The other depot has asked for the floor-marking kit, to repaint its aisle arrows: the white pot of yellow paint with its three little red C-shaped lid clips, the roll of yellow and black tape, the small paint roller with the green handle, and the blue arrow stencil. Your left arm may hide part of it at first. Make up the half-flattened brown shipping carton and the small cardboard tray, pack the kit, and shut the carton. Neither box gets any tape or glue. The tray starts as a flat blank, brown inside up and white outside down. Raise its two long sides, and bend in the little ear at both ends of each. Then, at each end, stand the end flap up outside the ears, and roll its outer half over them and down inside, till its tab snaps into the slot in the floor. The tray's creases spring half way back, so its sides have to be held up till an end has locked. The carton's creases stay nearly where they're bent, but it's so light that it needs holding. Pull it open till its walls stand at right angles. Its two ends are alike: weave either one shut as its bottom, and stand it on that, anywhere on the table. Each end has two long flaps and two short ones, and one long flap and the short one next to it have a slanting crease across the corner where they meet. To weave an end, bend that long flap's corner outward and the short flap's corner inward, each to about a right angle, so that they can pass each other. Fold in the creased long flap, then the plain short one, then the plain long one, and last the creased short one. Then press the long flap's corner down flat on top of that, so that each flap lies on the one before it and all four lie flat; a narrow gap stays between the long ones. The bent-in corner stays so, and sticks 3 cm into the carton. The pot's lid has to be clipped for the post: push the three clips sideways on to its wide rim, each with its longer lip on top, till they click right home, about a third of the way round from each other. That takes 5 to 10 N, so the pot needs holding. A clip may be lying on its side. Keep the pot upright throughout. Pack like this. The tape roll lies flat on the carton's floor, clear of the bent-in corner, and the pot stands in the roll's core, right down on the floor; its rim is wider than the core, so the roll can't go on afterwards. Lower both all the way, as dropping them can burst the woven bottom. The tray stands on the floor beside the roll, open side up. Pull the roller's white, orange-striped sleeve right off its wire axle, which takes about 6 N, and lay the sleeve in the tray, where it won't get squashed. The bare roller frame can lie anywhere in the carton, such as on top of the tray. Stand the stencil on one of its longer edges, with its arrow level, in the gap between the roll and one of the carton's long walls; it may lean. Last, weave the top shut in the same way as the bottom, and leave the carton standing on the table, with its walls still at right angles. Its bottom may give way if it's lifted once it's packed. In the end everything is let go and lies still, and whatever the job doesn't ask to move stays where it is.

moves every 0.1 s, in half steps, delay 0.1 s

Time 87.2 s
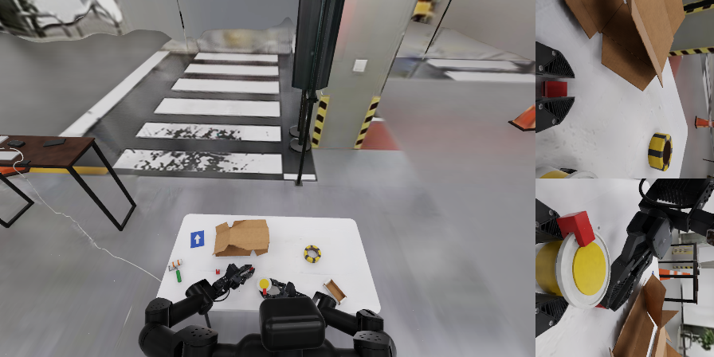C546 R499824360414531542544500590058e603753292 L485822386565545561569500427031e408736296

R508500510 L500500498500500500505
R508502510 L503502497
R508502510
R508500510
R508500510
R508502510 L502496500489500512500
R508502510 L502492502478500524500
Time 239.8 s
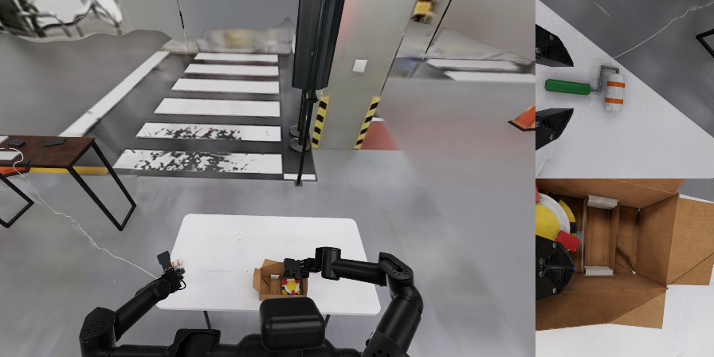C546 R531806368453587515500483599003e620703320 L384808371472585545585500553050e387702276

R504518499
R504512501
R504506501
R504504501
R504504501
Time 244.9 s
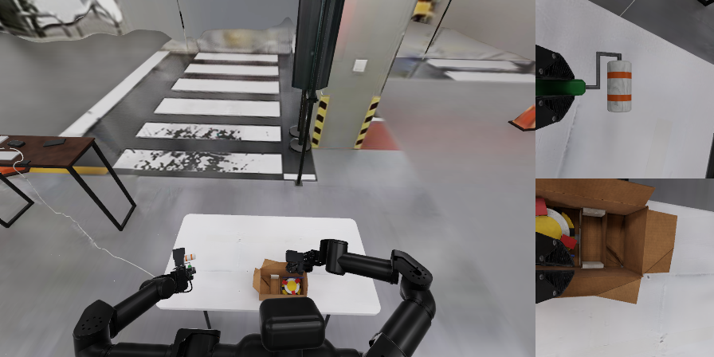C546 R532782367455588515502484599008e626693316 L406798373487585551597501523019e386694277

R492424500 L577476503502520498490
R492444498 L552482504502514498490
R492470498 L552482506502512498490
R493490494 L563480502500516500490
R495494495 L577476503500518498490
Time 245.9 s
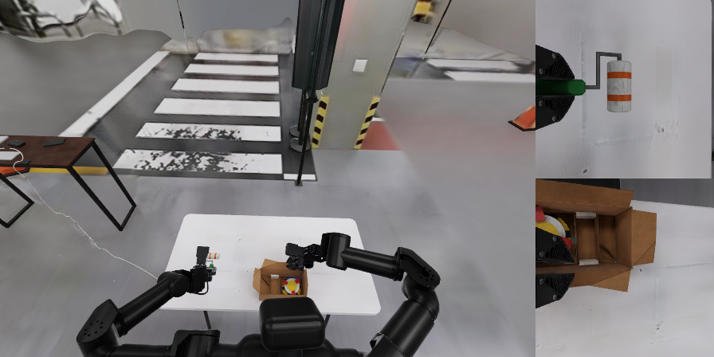C546 R531771368456588518513486598017e625689317 L437791371502585552600501494019e388704278

R491484510498514502511 L552480506502512498490
R493484511494520501511 L561482502502516500490
R491480514496522501508e485512513 L577476503502518498490
R491486510498516502500e490514508 L552482506502512498490
R490486508495516503511 L554480506502512498490
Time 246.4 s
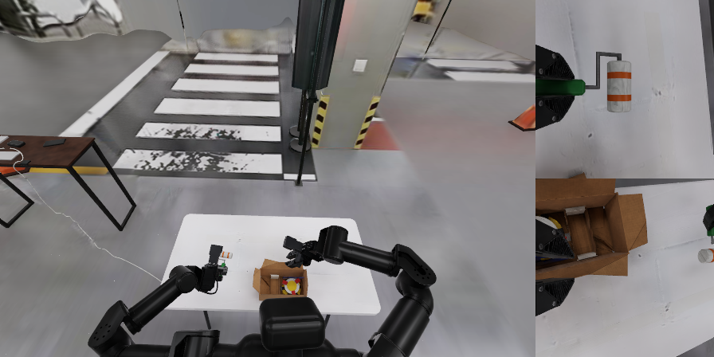C546 R531768371459589522529490595026e622689320 L452787371510585552598500482019e391715281

R493484511495520503510 L563480502502516498490
R492480517496524501508 L578476501501520496490
R493486511496516501500 L551482503502514498490
R491484510496516501511 L552482506502512500490
R493484511496522501510 L564482500502516500490e533538536
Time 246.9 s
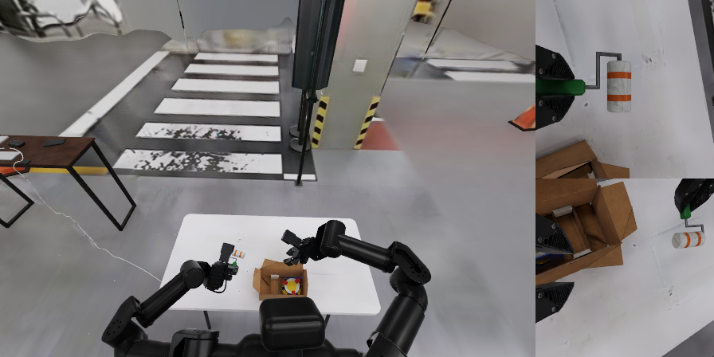C546 R530765374463590525545494589038e619690322 L465784371516585550595501470019e396723288

R489482514495522503508 L580476502500518498490
R493486511496514501500 L551482503500512498490
R495486511496516501511 L552482506502512498490
R493482513496522501510 L561482502502516500490
R492482517495524503508 L578478499500520498490
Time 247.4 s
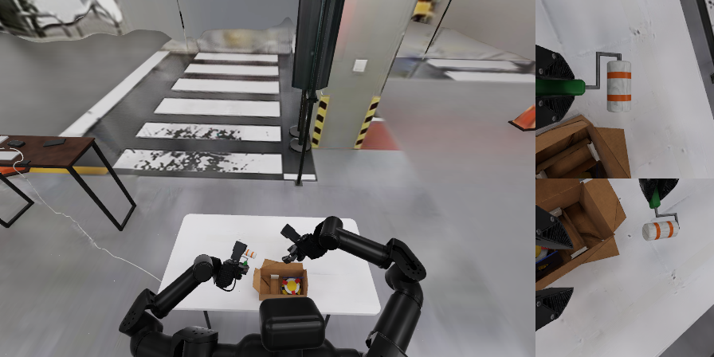C546 R529762376467591527561498579053e616689324 L481780370523585547590500456019e403729296

R493488511498516502500 L551482503502512498490
R497494505 L551482503502512500490
R496496499 L564482500500516500490
R496496499 L576478501500518498490
R496496499 L551484503502512500490
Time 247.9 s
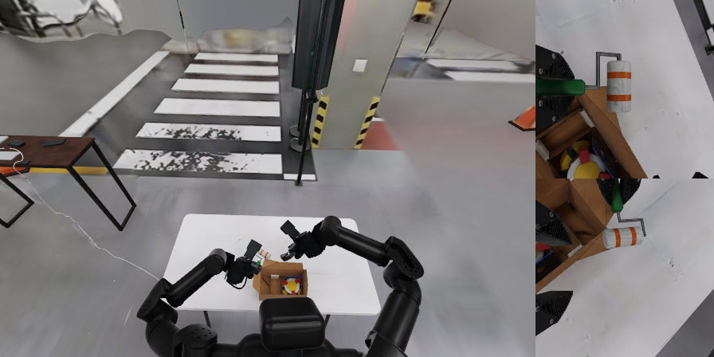C546 R529760378469591528566499575055e615689325 L497776369530585544583499444019e412732306

R496496499 L543486502502510500490
L539488501500510500490
L539488501500510498490
L528490504502506500490
L524492501500506500490
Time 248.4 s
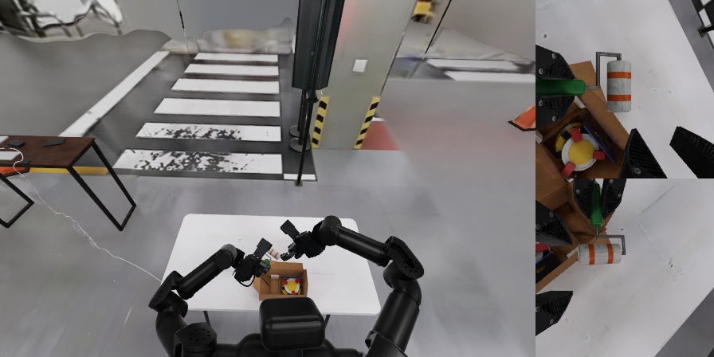C546 R528760378469591528566500575055e615689325 L506774369533585542578500438019e418733312

L520492501
L518492502500504500490
L516492502e503486513
L516492502502504498490e501486513
L514494503
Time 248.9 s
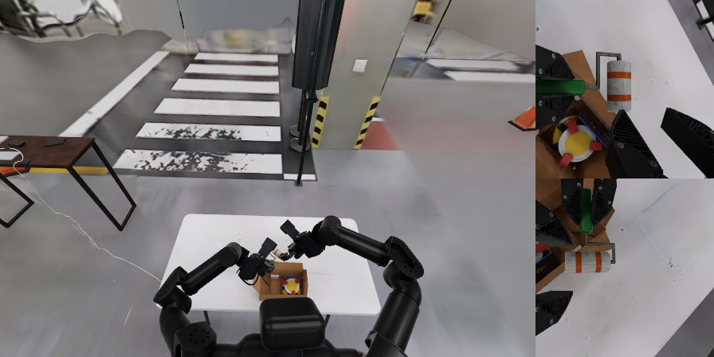C546 R528760378469591528566499575055e615688325 L510772369535585540576499435019e421732316

L509496504500502500490
L507496504
L502496502
hold
hold
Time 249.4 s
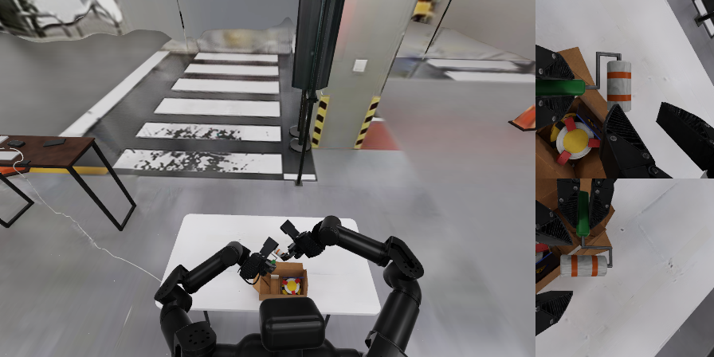C546 R528760378469591528566499575055e614689326 L511772369535585539575499434019e421731317

hold
R491522504500500500496
R484538509
R484544507
R490536506
R497520503
R502520500498500500494
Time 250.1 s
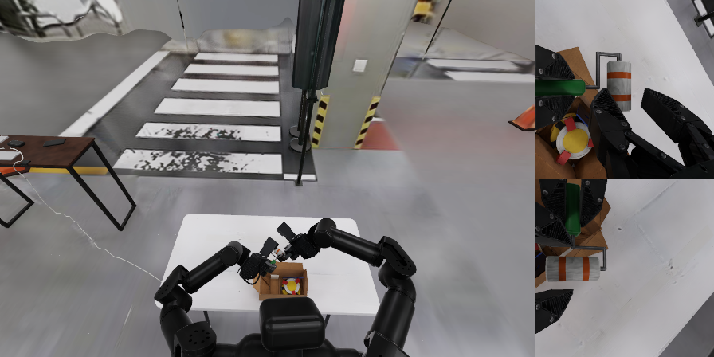C546 R525767379469591528566499575052e612692327 L511772369535585539575499434019e421731317

R502520502500500500494
R502522500500500500491
R500520498498500500494
R500518498
R502518500
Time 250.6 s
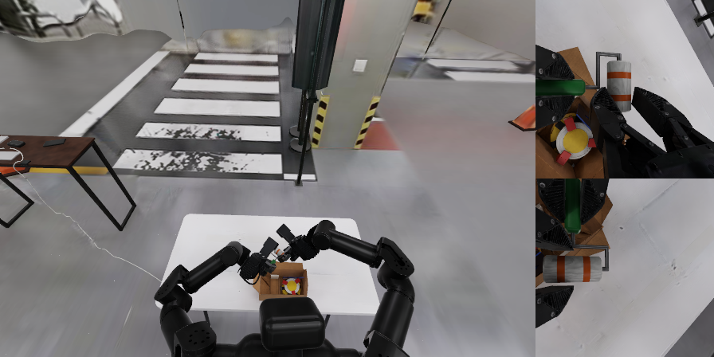C546 R524771379468591528566500575043e612694327 L511772369535585539575499434019e421731317

R503518503
R504514501500500500494
R504512499500500500494
R506510499500500498489 L504498499
R508510500498502498489 L504496499
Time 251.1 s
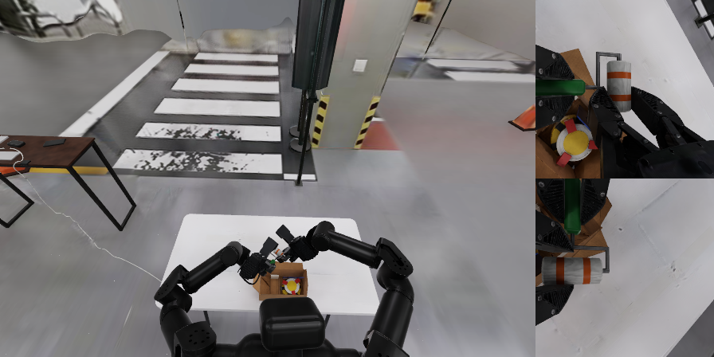C546 R523772379467590528565500576038e612695327 L511773369535585540575500434019e421731317

R508510502498502498489 L504496499
R508508500498500498489 L504496499
R506508499498500498489 L504496501
R504508499500500498489 L504496501
R504508499500500498494
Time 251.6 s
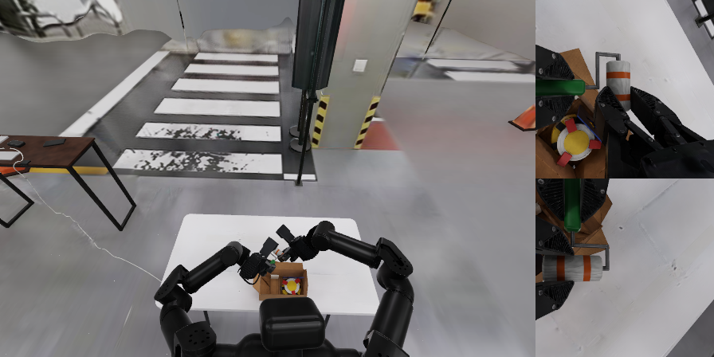C546 R524772380468590528566500575032e612695327 L511772369535585540575500434019e421731317

R504508499498500500494
R504510499498500500494
R505510497498500498504
R505508497
R505508497
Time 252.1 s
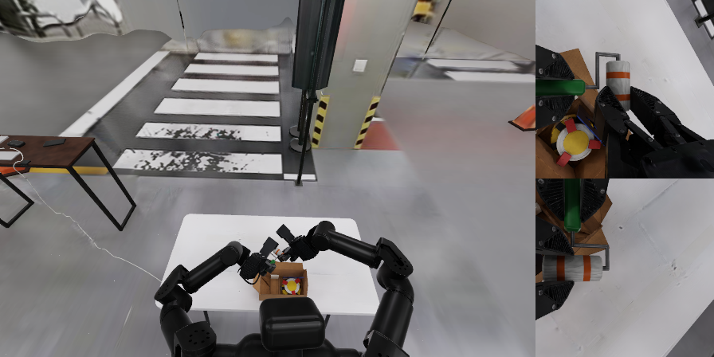C546 R524772380468590528566500575032e612695327 L511772369535585540575500434019e421731317

R502510498
R502510498
R503510497
R503508497
R505508497
R505510497
R503510497
R503510497
R505510497
R508510494
R510510490
R513510489
R515510487
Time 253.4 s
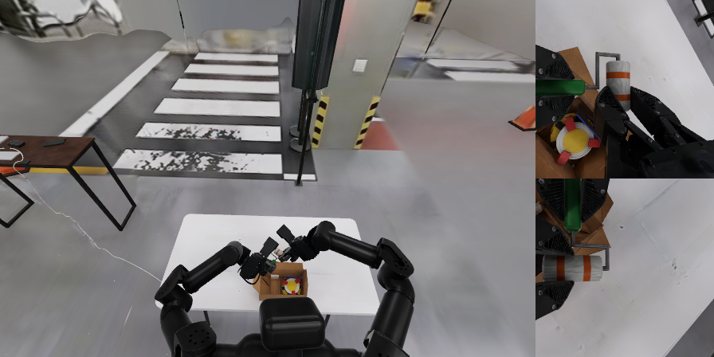C546 R525772379468590529566500575032e612695327 L512772369535585539575499434019e422731317

R516510485 L495502503
R516512485 L495502505
R516512485 L492502506
R518512484 L490502506
R521512480 L490504506
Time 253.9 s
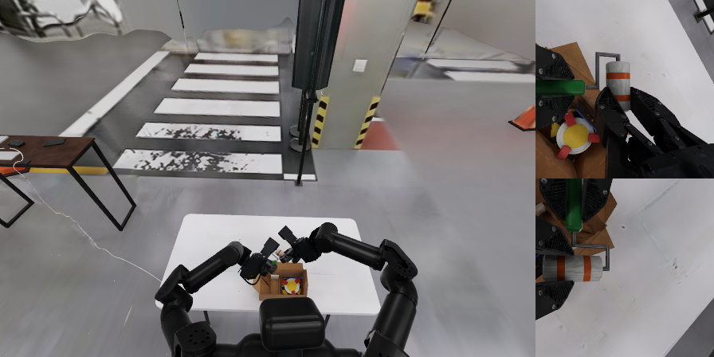C546 R527771378468590529566499575032e615695325 L513772368537585538574498433019e422731317

R523514479 L490504506
R528514476 L490504506
R527512473 L496504501
R531510470 L501504496
R534508467 L501504496
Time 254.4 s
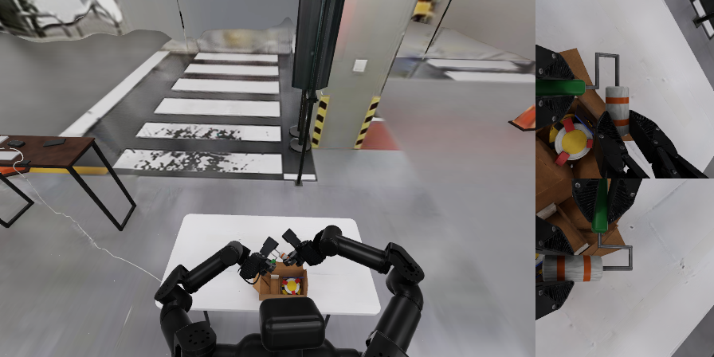C546 R532772374468590529566499575032e619695322 L511772370535585540575500434019e421731317

R521508478 L503502497
R519506482 L501502496
R521506480 L501502496
R521506478
R516504485
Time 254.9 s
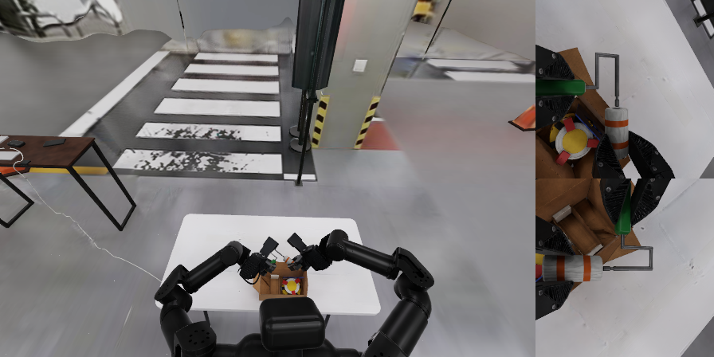C546 R537773369469591528566500575032e624695317 L512772369535585540575499434019e421731317

R515502489
R515502489
R515502489
R513502489
R512502491
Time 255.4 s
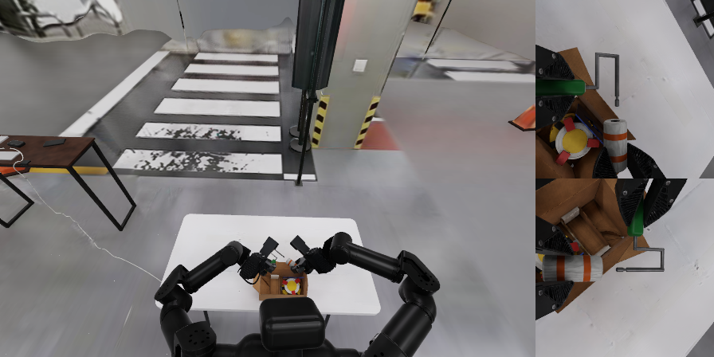C546 R540773366469591528566500575032e627695315 L512772369535585540575499434019e421731317

R508502494e508510492
R504502499
hold
R504502501
R504502501
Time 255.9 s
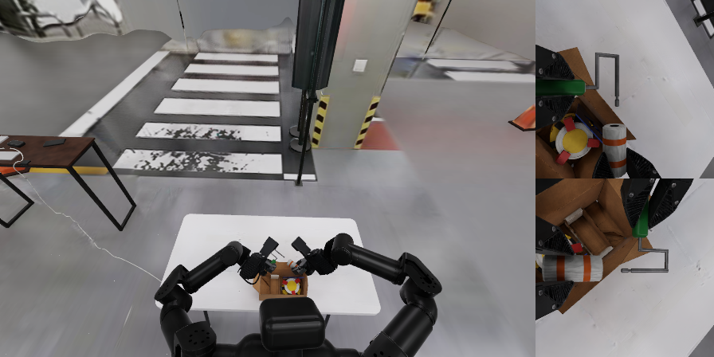C546 R541773365469591528566500575032e628696314 L512772369535585540575499434019e420730316

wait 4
L470500503
L440500509
L423500515
R489502495496514499500 L426498510
R476504490491526496500 L425498505500496502490e445468465
R472506487491520496500 L441498507500494502490e455468473
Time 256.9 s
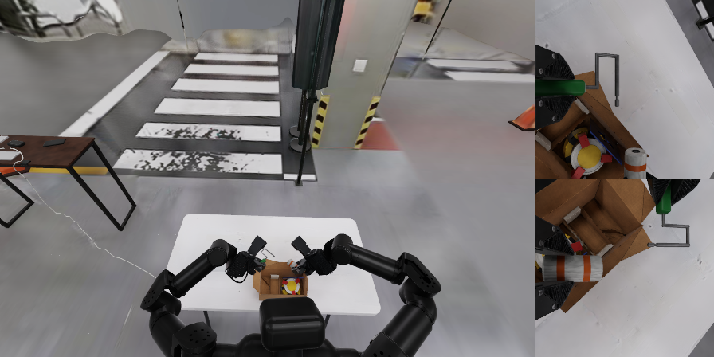C546 R539773364473592528573501569032e626697315 L496772370535585539576499434019e411727310

R474506490491524496500 L453498499500486502490
R470504489489532495500 L460498489496480501490
R461508483485534494500 L459502480493474503490
R463508483485534493500 L468500480493472505490
R463510483485536493500 L475504474491472504490
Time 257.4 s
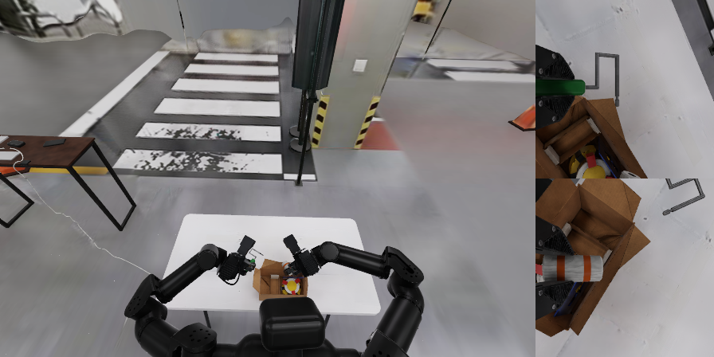C546 R531774361484596524589503546032e618699322 L485772368525587542587499450019e404723304

R461508481487536495500 L480502473491470502490
R463508481485534494500 L482502471491468504490
R462508479485534494500 L484502470491466504490
R463512483487534493500 L487502468491466502490e489486495
R464516479487532493500e451490526 L487502468489468502490e488480497
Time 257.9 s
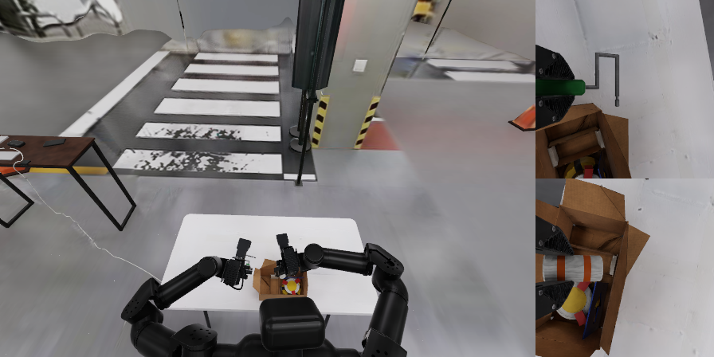C546 R522776358496599515599502514032e607702328 L481772361511591540598498479019e402722301

R471534483489526495500e456488523 L484498472491468504490
R481550492493520494500 L486498472491468504490
R493568494495510497500 L494502480493482503490
R497574493 L497498495
R505574495e485516503 Le492472506
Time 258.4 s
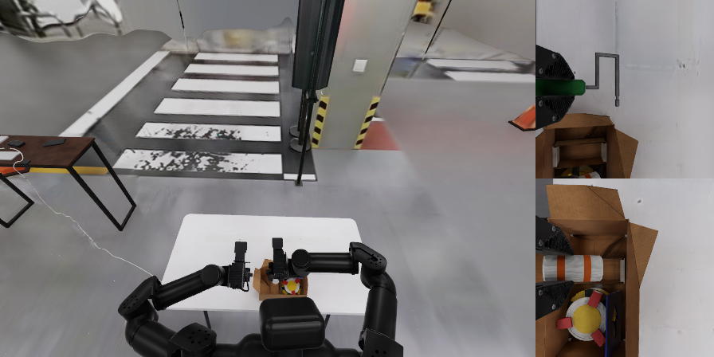C546 R517788356500600510600500500032e599705332 L478772356500594535600500499019e400717302

R501574494e483514504 Le492470506
R504574499 L495498503
R504566499
R503560495
R501550496
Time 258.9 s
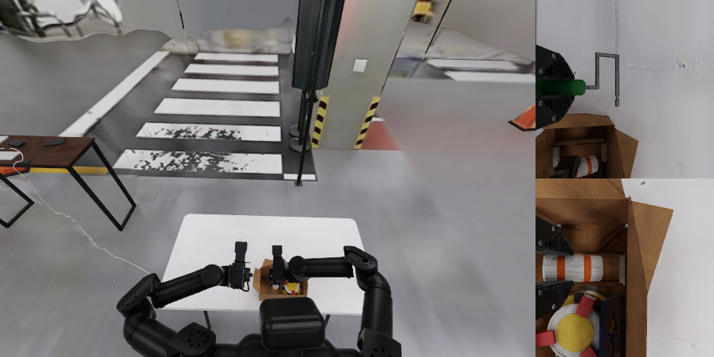C546 R517804356500600510600500500032e596710331 L478772356500594535600500499019e399714303

R501544494 Le492472506
R501534496 Le492470506
R501522496
R500518498
R498518498
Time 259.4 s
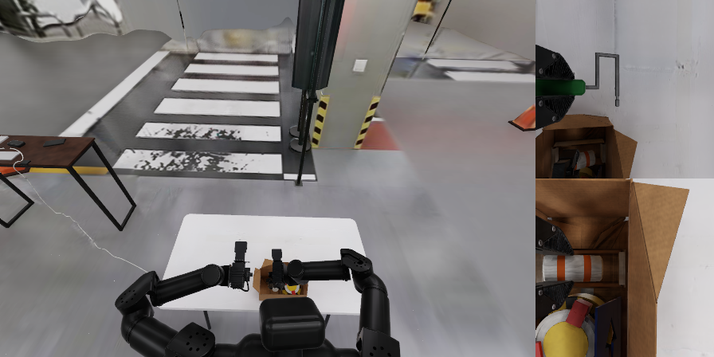C546 R517812356500600509600500500032e594714331 L478772356500593536600500499019e398711304

R501518496
R501518496 Le495474505
R500518498 Le495472505
R498518498
R500512498
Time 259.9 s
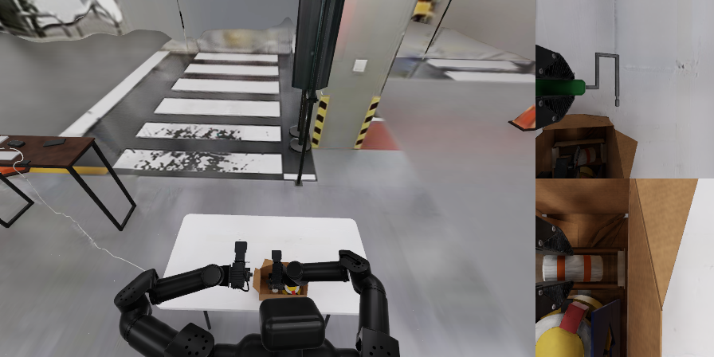C546 R517816356500600509600500499032e593715331 L478772356500593536600500499019e398708304

R501506496
hold
hold
hold
hold
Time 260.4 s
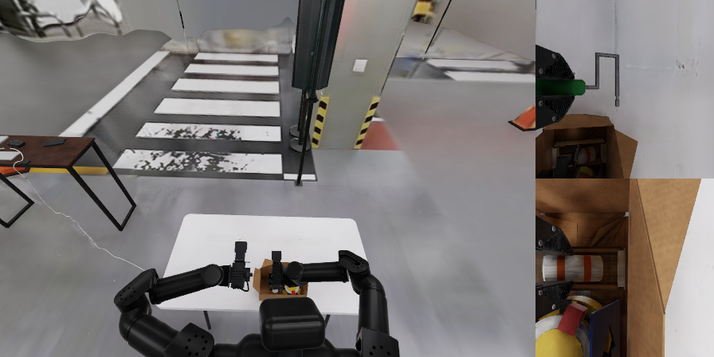C546 R517817356500600509600500500032e593716331 L478772356500593535600500499019e398708305

hold
hold
hold
R498500500500500500490
hold
hold
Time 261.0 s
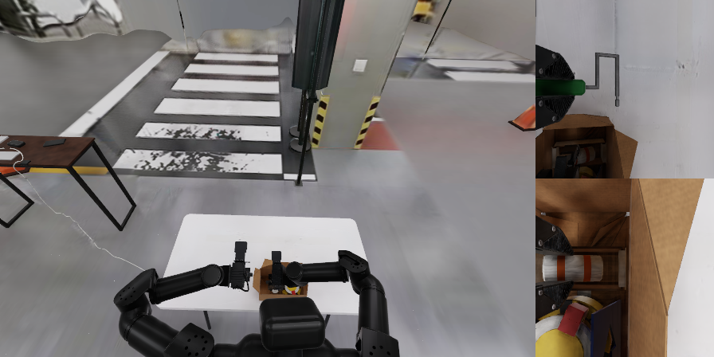C546 R517817355500600509600500500032e592716331 L478772356500593535600500499019e398708305

hold
hold
R502500500500500500514
R502500500500500500508
R500500500500500500506
hold
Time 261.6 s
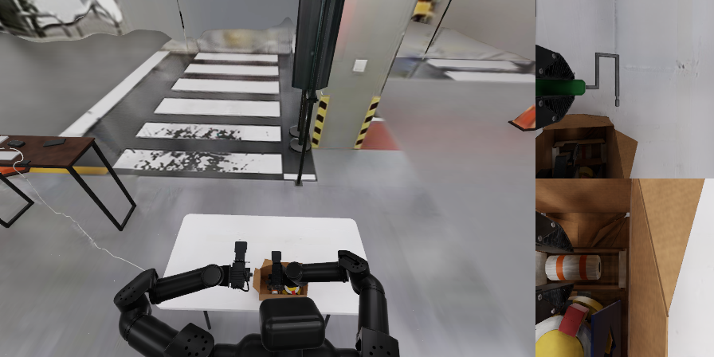C546 R517817355500600509600500500039e592716331 L478772356500593535600500499019e398708305

hold
hold
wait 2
R500470500
R500440500
R497420505
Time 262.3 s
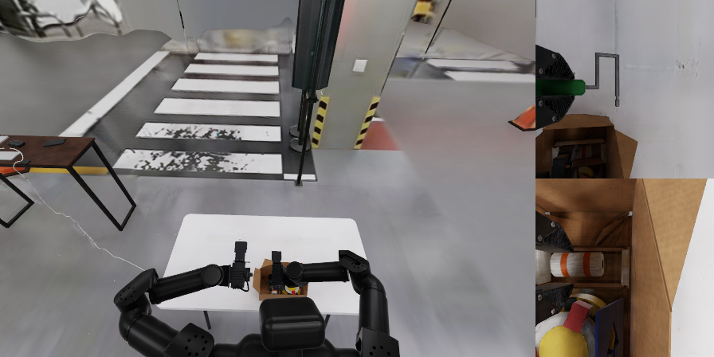C546 R518812355501600509600499500039e594714331 L478772356500593535600500499019e398707305

R497450505
R497452503 Le497484503
R498438500 Le497480503
R495420505
R497450505
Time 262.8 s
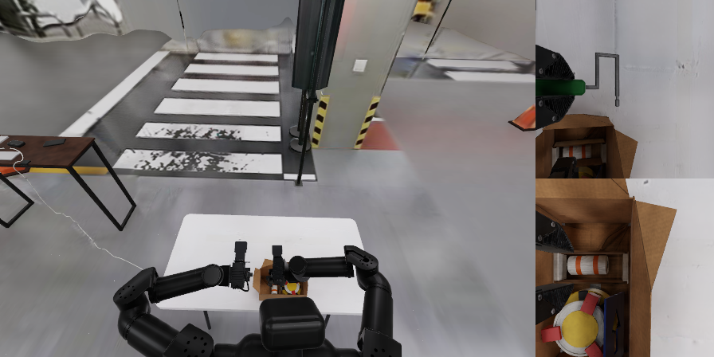C546 R517797355501600509600499500039e597707332 L478772356500593536600500499019e398705305

R497452503
R500438500
R497420505e507452506
R497450505e503460505 Le499480504
R505450505502498500500 Le499480504
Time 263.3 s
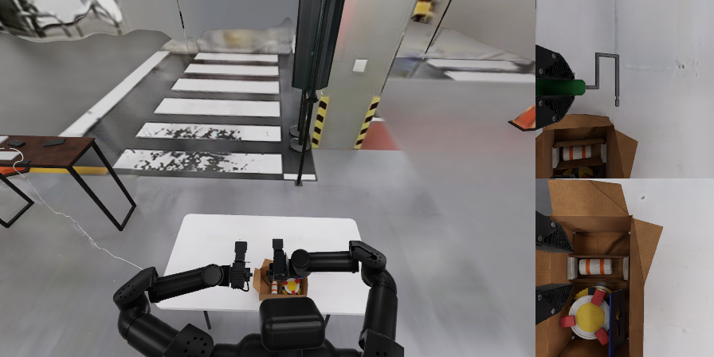C546 R517783355500600509600500500039e600700332 L478772356501594535600500499019e398705306

R514440501500494500500
R511444507502494500500
R525470508503486503495 L529506498496500501490
R546488504505476503495 L558514499493498505490
R549494509506480501500 L564514498493500505490
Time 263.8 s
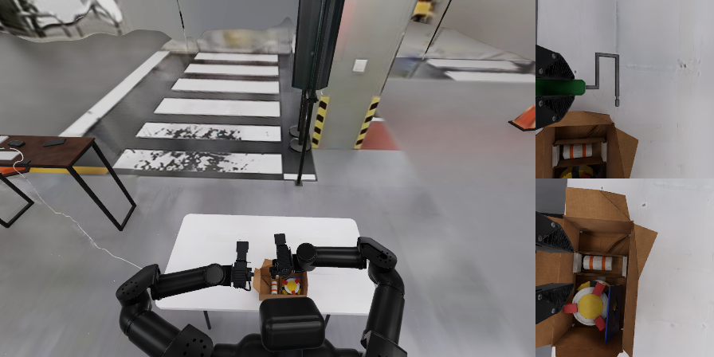C546 R523774356498599511599501511036e605693330 L483773356499594533600501500019e402704311

R548496505503478503494 L563516496493500503490e557494564
R554498506503474503495e545478473 L566518497493498503490e563486566
R554498508504480501500e538480476 L558514499
R552498508504478501494 L557514501
R557498509503474503495 L563516502504500501490
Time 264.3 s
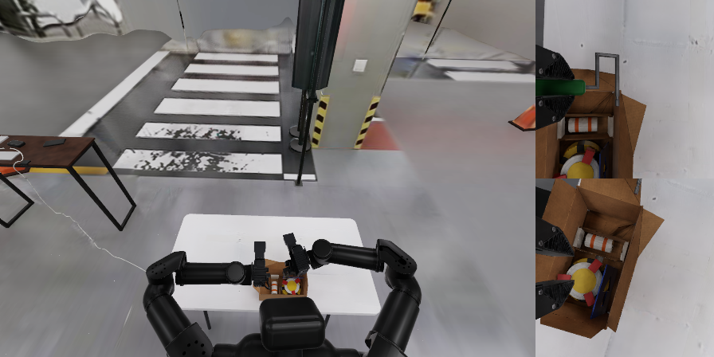C546 R535774357493599513595502532030e616690324 L499776356497596529600503501019e416706325

R555498511503480503500 L558516499504502499490e555486539
R553498510503478503494 L556518498507504497490e551480536
R555498509505474503495 L560516508511504498490
R551496512505480503500 L557516503509504498490
R555496509505476503494 L527512500
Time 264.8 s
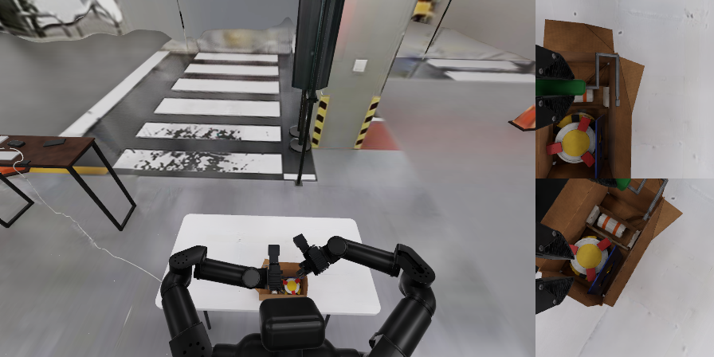C546 R549774358488598514586503552023e625688317 L515780356501594535600499499019e428706332

R563496510505470503495 L502506500e515462514
R549496509504482501500 L495502503e511448515
R546496506503480503494 L494496507
R558498505503470505494 L495500505
R548496507503482503500 L495502503e510464509
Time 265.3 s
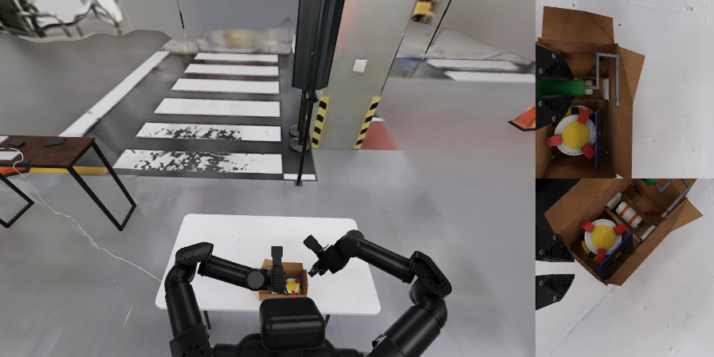C546 R564774361481597514570503571015e632689309 L516780355501594535600499499019e432702335

R542494504503480503495 L497500503e514454511
R557498503505470503500 L497496505
R547496503503480503500
R537498498502480502500 Le513464507
R542498504503476503500 Le515458507
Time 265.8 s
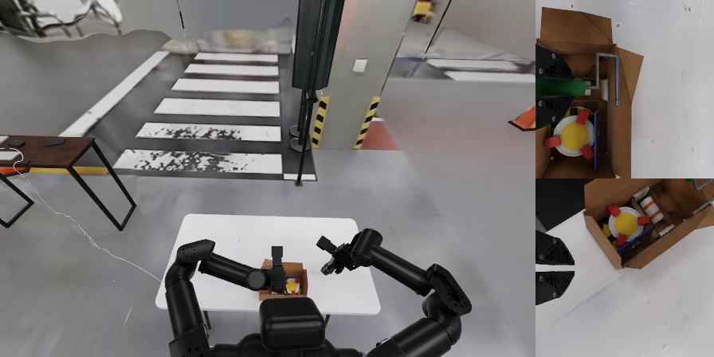C546 R575774362476596513555502584010e638689299 L516781355501594535600499499019e433697336

R549500501503480503500 L497498503
R523502497502488502500
R519502496500492500490
R520498501502488500490 Le515464506
R524498501502490502495 Le517460506
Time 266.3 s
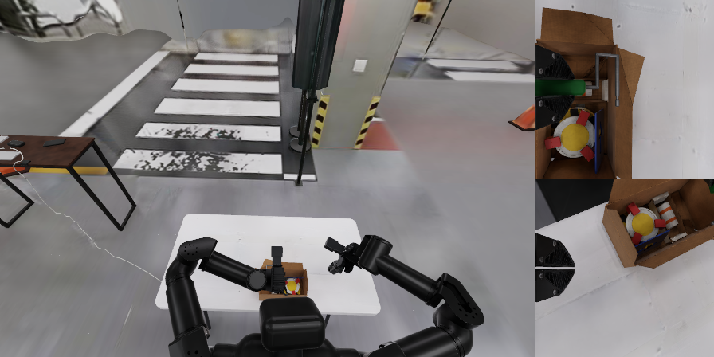C546 R584774363474596512543500590000e642689292 L516781355501594535600499499019e435693337

R518500500502492502500 L497496503
R516500502502494500500
R516500502500494500500
R516500504500494500500
R518500504502494500500 Le514472503
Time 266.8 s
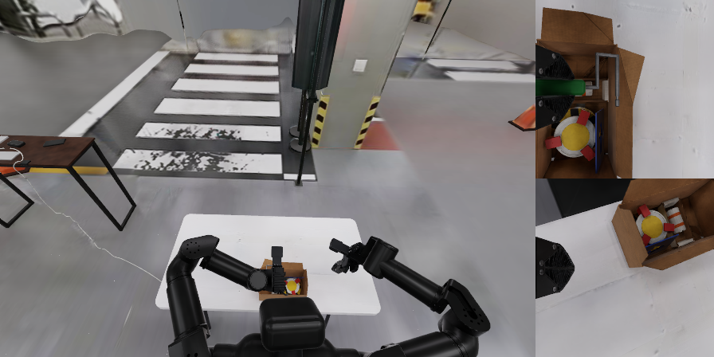C546 R588774363472595511537500593000e643689288 L515780356500593536600500499019e436689337

R514500501 Le516472504
R508500500 L499498504
hold
hold
hold
hold
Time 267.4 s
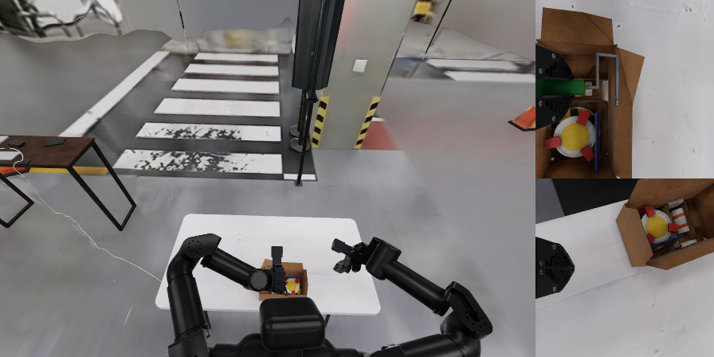C546 R589774363472595511535500594000e644690287 L515780356501593536600500499019e438686338

hold
hold
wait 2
L500528502
L499558504
L497578497
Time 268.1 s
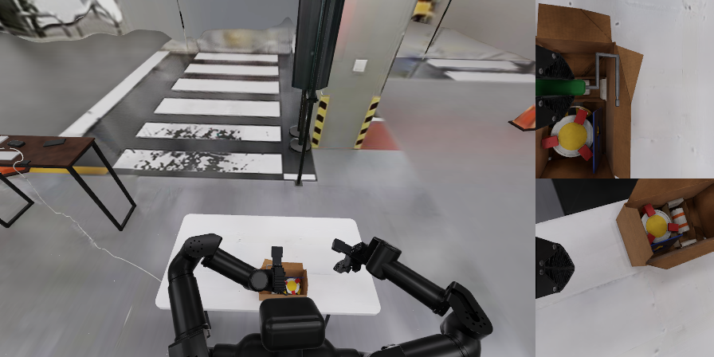C546 R590774363472595511535500594000e644690287 L516785357501593536600499499019e439688338

L497578497
L497558495
L497556497
L500558498e505548497
L497558495e503550495
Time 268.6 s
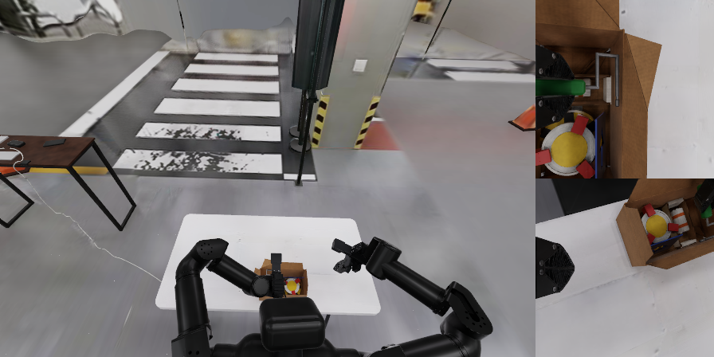C546 R590774363472595511535500594000e644690287 L516801357501593537600500498019e443697339

L497536493
L500526498
L500528498
L498530498
L498520498
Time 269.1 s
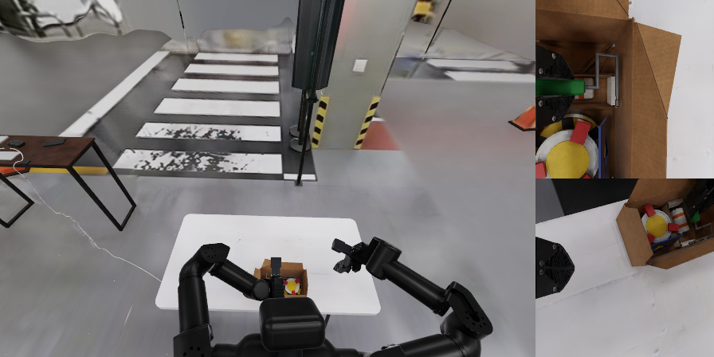C546 R590774363472595511535500594000e644690287 L515809356501593536600500499019e444704338

L500516500e495520495
L500516498e495522495
L498518498
L498516500
L500516500
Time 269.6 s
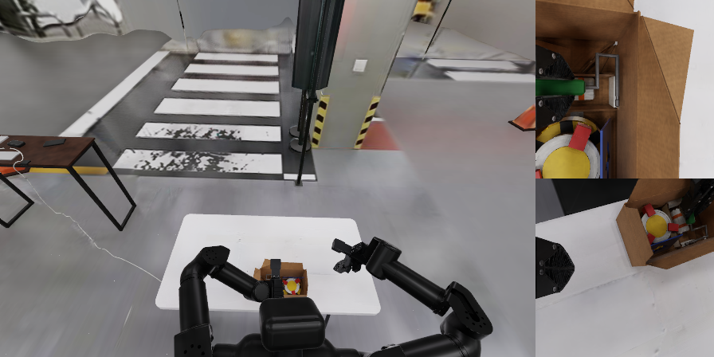C546 R590774363472595511535500594000e644690287 L515813357501593536600500499019e444707338

L501512496
L501506496
L499506496
L498506498
L498504498
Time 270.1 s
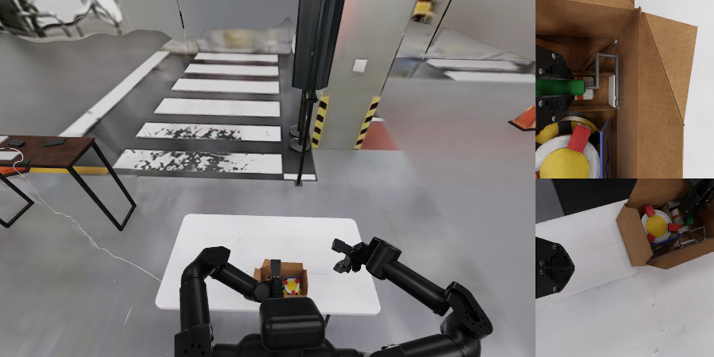C546 R590774363472595511535500594000e644690287 L515814356501593536600500499019e444708338

hold
hold
L500500498500502500514
L500500498500502500511
L498500500500500500509
